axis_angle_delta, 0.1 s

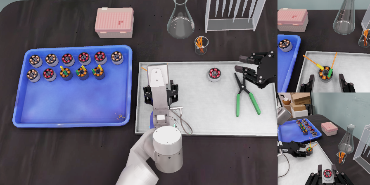R 507 -160 146, 40 88 -27, 91 -41 -1, 23. L 505 43 33, 83 8 -55, 9 -100 0, 56. Camera 125 -18 857, 39 13 -91, 5 -99 -12

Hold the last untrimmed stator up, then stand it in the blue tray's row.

right position: 0.0 0.0 0.0; rotation: 0.01 1.00 0.01 0.1; gripper: 2.2
left position: 1.7 0.3 -1.4; rotation: -0.44 0.12 -0.89 0.6; gripper: 4.5
